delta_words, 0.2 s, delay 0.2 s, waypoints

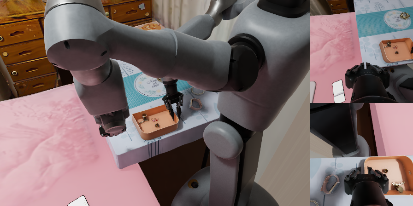R 97 874 777, 18 91 -38, -91 1 -42, 25. L -160 792 620, -13 90 42, 96 0 30, 8. Camera 904, 0 71 71, 100 0 0

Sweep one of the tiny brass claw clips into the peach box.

R left 1 up 53 near 1 tipaway 0 open 1 L right 0 tipaway 0 close 1
